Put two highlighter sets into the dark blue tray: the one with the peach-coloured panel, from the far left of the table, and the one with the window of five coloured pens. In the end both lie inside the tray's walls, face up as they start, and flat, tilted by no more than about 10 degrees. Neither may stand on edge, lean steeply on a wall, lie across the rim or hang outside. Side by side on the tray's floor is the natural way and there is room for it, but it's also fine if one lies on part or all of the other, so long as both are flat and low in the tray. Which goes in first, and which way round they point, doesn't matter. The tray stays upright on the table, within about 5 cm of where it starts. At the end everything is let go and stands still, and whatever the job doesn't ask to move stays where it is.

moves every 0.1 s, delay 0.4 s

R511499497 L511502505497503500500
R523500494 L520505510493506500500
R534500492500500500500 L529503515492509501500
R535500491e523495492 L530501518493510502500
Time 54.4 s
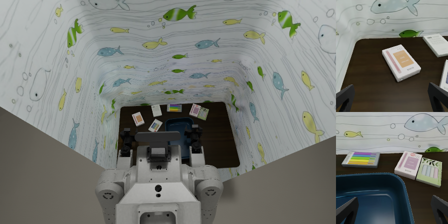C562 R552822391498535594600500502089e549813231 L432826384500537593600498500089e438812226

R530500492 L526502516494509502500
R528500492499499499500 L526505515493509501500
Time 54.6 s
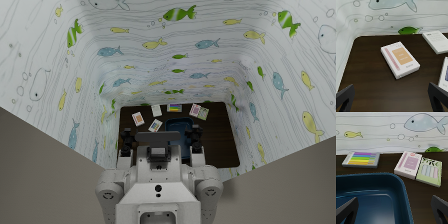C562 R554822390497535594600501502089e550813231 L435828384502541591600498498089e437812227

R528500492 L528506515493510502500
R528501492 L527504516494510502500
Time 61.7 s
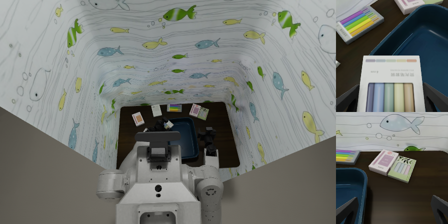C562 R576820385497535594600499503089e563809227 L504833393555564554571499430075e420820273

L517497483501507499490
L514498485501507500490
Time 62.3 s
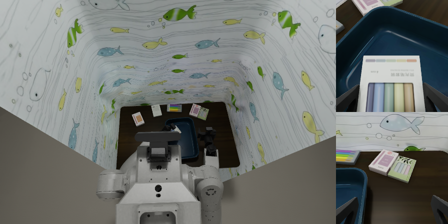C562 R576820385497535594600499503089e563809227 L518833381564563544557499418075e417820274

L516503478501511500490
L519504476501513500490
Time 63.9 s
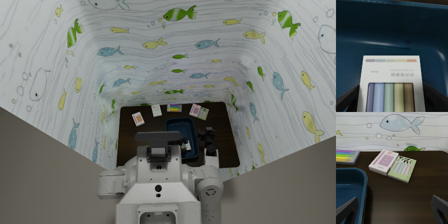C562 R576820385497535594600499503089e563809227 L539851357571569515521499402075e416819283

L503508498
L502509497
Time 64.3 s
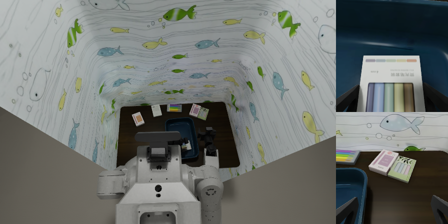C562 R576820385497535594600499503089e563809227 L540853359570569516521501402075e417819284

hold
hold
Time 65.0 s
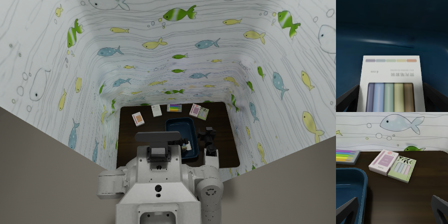C562 R576820385497535594600499503089e563809227 L541855358570569515521500402075e418819283

hold
hold
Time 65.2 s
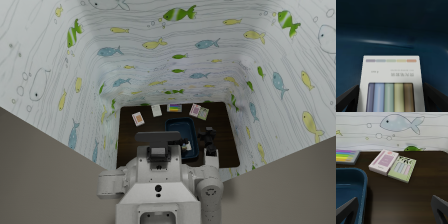C562 R576820385497535594600499503089e563809227 L541855358570570515521500402082e418819283

hold
L498491500500500499500
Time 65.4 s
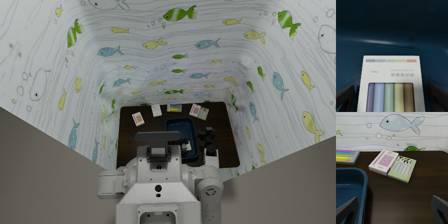C562 R576820385497535594600499503089e563809227 L541855358570570515521500402089e418819283

L497482500501500498500
L491469499502500492500
L483463499502500487500
L472475503502496489500
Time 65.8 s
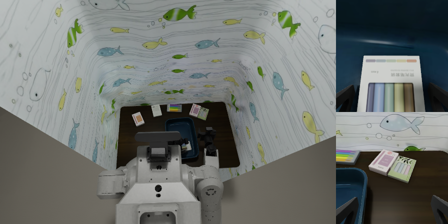C562 R576820385497535594600499503089e563809227 L541855358570570515521500402089e418819283

L467488506501494493500
L467492507501493493500
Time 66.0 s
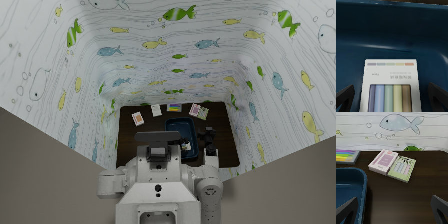C562 R576820385497535594600499503089e563809227 L541850358573567516521501402089e417819282

L478497504500495496500
L477500505500495498500
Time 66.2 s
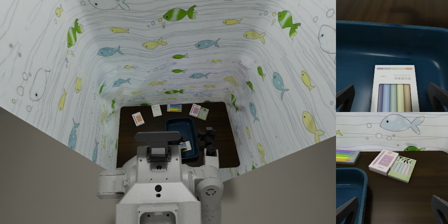C562 R576820385497535594600499503089e563809227 L537841359579559518522501402089e413818279

L473497510501493497500
L468494515502491495500
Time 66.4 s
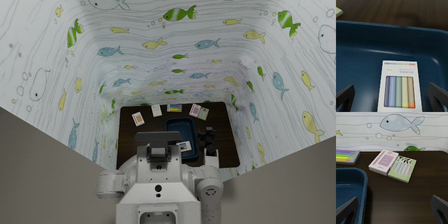C562 R576820385497535594600499503089e563809227 L531839361581554522526500404089e409818274

L476501508500494498500
L478502506500495498500
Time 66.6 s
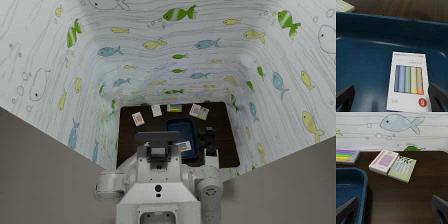C562 R576820385497535594600499503089e563809227 L525839363581553526530500405089e406817271

L473500511501493498500
L467501515501491498500
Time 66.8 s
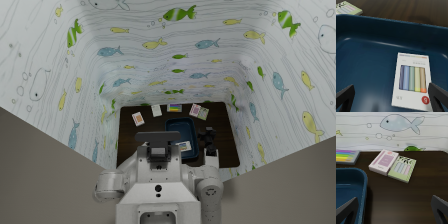C562 R576820385497535594600499503089e563809227 L521836365581549531535500406089e405816268

L477502509500494499500
L479501508500494498500e500498486
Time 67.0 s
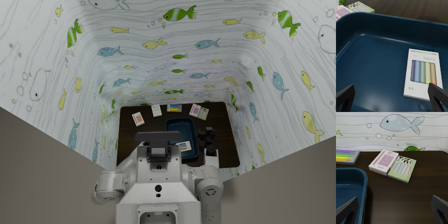C562 R576820385497535594600499503089e563809227 L515836368581548535540500408089e403815265

L473499514501491498500
L470500515500489498500
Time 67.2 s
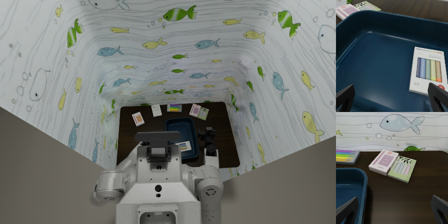C562 R576820385497535594600499503089e563809227 L510836370579546540545500411089e401814263

L481501509500493498500
L481500510501492498500
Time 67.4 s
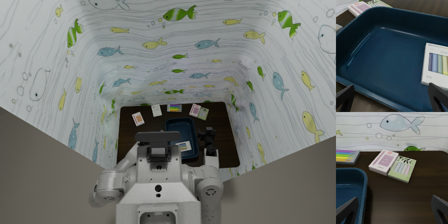C562 R576820385497535594600499503089e563809227 L504837373577546544549500413089e400814260

L474500516501489499500
L473501515500488499500
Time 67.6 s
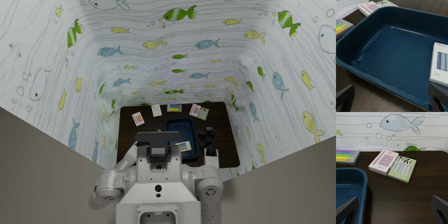C562 R576820385497535594600499503089e563809227 L498837376575544549555500416089e400813258

L472501518500486499500
L472501519500484499500
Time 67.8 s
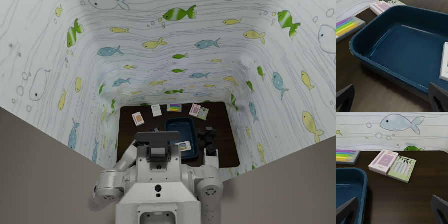C562 R576820385497535594600499503089e563809227 L493836379572543554560500420089e400813255

L480502513499488499500
L480503514498487500500
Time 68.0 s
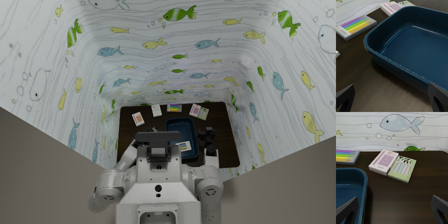C562 R576820385497535594600499503089e563809227 L488836382568543560566500425089e401813253

L475502520499484500500
L483500514500488500500
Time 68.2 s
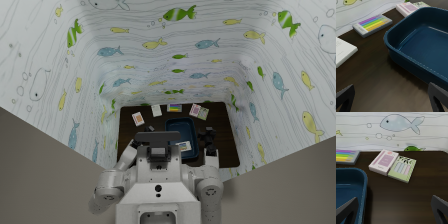C562 R576820385497535594600499503089e563809227 L481836386561542567574501432089e403813251

L486501512499488500500
L479503518498484500500
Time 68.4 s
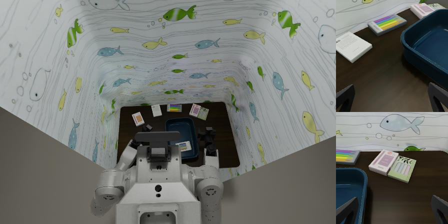C562 R576820385497535594600499503089e563809227 L477836389555542573580501440089e407814250

L478504521498481500500
L478502522498480500500
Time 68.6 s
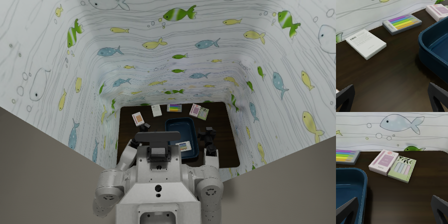C562 R576820385497535594600499503089e563809227 L472835394546542578586501449089e410815249

L481502521497481499500
L482500522497481499500
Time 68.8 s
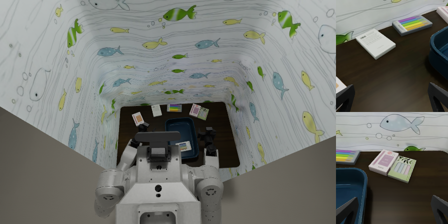C562 R576820385497535594600499503089e563809227 L468836396539542582590501457089e414816249

L482500523498481500500
L483501523498481499500
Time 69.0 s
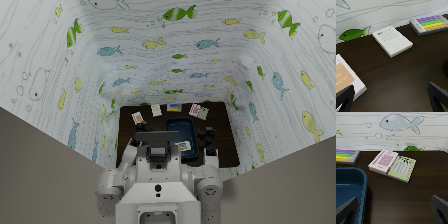C562 R576820385497535594600499503089e563809227 L463837400526544586595501470089e421818249

L483503523496481499500
L482504524496481499500
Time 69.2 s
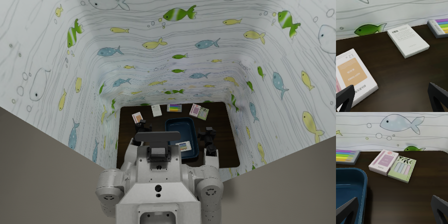C562 R576820385497535594600499503089e563809227 L458838404514546587599500484089e429819250

L485504524496483498500
L487504520496486498500e518501528
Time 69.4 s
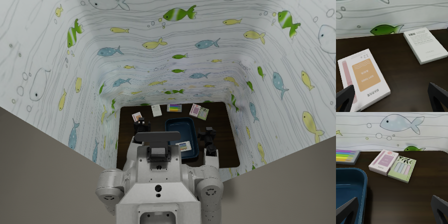C562 R576820385497535594600499503089e563809227 L453838408502548588600501498089e437820253

L491503517497489498500e505501524
L490505514497493499500
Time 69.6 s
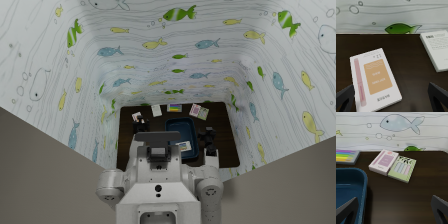C562 R576820385497535594600499503089e563809227 L448840412489551585599501512089e445821258

L493507510497495500500
L496507507497496499500e493501513
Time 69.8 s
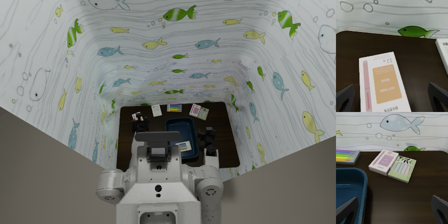C562 R576820385497535594600499503089e563809227 L445841416479553582597500525089e452821263

L498505506497497499500e487502512
L494503507498498500500
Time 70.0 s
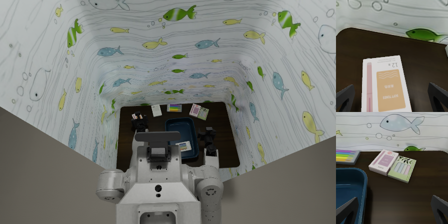C562 R576820385497535594600499503089e563809227 L442842419474555579595500531089e453821268

L493503507498497500500
L496504506498497499500
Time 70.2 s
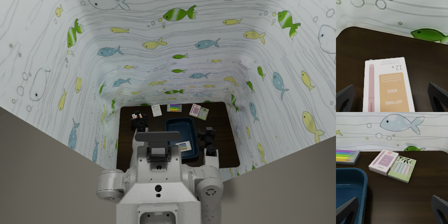C562 R576820385497535594600499503089e563809227 L441844420472557577594500535089e453821270

L499503506498498499500e488501510
L500501504e485501507
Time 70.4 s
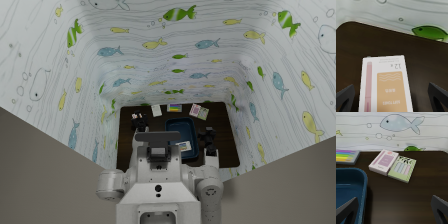C562 R576820385497535594600499503089e563809227 L441845421471559575593500536089e451822272

L496498503
L495498501
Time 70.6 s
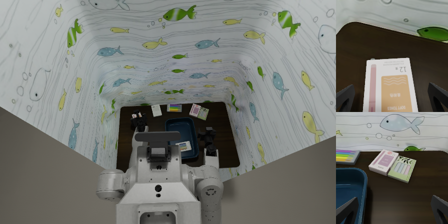C562 R576820385497535594600499503089e563809227 L439846422469560574592501538089e451822274

hold
hold
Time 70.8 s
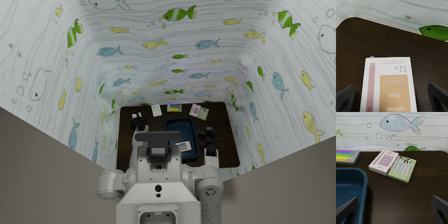C562 R576820385497535594600499503089e563809227 L440847423469562572592499540089e450822275

hold
L498506502
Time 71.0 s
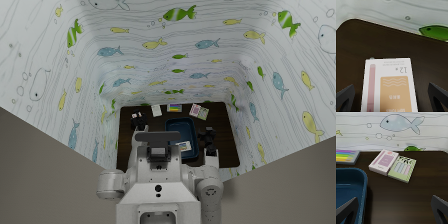C562 R576820385497535594600499503089e563809227 L439847423469562572592501540089e448822276

L497511504500499500500
L497513503
L497510503499499499500e491500505
L497505502e489500504
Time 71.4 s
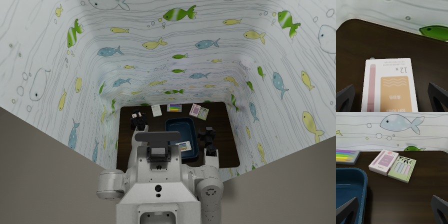C562 R576820385497535594600499503089e563809227 L439847423469562572592500540089e448822276

L494503503
L498504503
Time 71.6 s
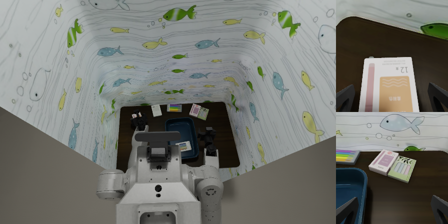C562 R576820385497535594600499503089e563809227 L439850423468562572592500540089e448822276

L500507502
L501508502
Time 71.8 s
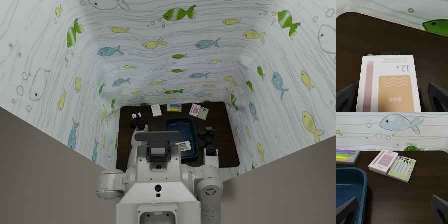C562 R576820385497535594600499503089e563809227 L438852424469563571591499541089e447822277

L500506502
L501502502
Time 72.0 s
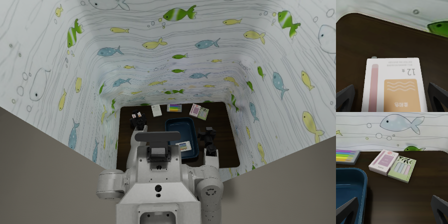C562 R576820385497535594600499503089e563809227 L436852424468563571591500541089e445822277

L501499502e495500502
L501499502e495500502
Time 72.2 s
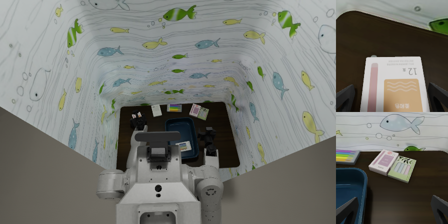C562 R576820385497535594600499503089e563809227 L436854424468563571591500542089e445822277

hold
hold
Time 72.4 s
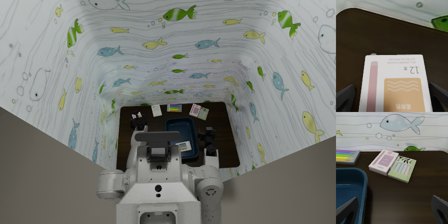C562 R576820385497535594600499503089e563809227 L436855424467563570591500542089e445822278

hold
hold
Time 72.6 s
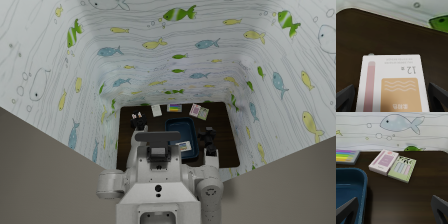C562 R576820385497535594600499503089e563809227 L437855425468563571591499541089e445822278

L500500500500500500469
L499500500500500500469
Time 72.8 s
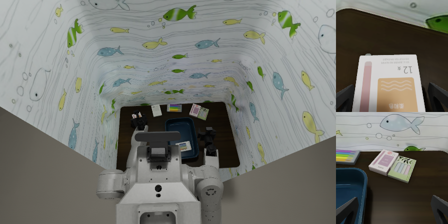C562 R576820385497535594600499503089e563809227 L438855425469563571591499541089e444822278

L500500500500500500483
L500500500500500500484
L500500500500500500484
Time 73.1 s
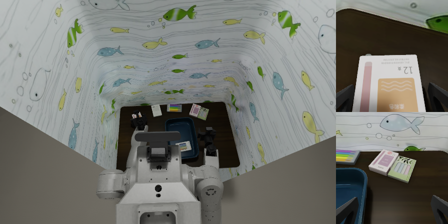C562 R576820385497535594600499503089e563809227 L438855425469563571591500541083e444822278

L500492499
L501484499
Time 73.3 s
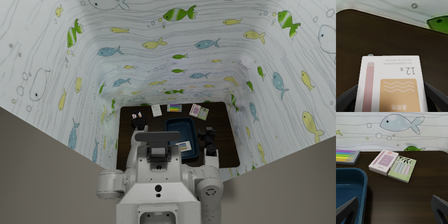C562 R576820385497535594600499503089e563809227 L438855425468563571591500541076e444822278

L505473497501500501490
L508461497
L510461494505502501490
L516465492507504501490
L510483492504503502490
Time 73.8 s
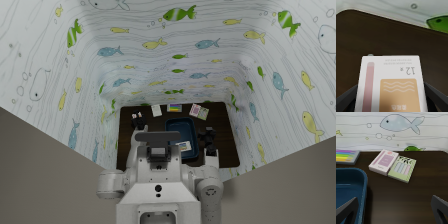C562 R576820385497535594600499503089e563809227 L437852425468564570591501541076e444822278

L502498495
hold
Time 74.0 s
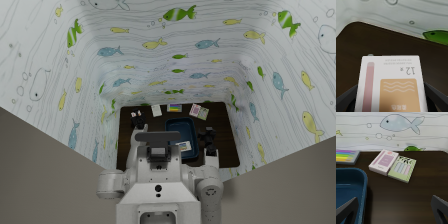C562 R576820385497535594600499503089e563809227 L438844425467561572591501541076e444822278

L498500499
hold
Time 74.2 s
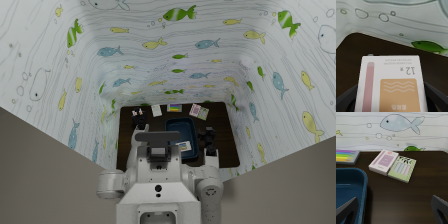C562 R576820385497535594600499503089e563809227 L442837423469558575592500538076e444822276

hold
hold
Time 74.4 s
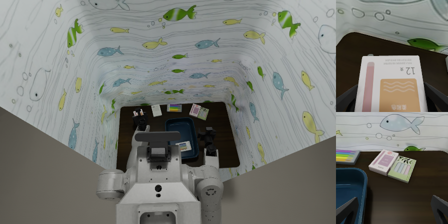C562 R576820385497535594600499503089e563809227 L443838422470558576593500537076e444822275

hold
hold
